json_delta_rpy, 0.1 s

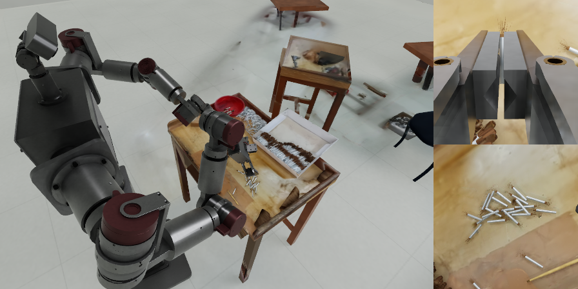R 486 -205 200, 54 3 -84, -34 -91 -25, 82. L 529 -27 87, 49 -10 -86, -21 -98 -1, 2. Camera 96 -659 917, 31 61 -73, 89 -45 0

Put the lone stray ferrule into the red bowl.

{"right": {"grip": 1.00}, "left": {"position": {"x": 2.0, "y": -0.6, "z": 6.7}, "rotation": {"roll": -0.1, "pitch": -0.4, "yaw": 0.2}, "grip": 0.00}}
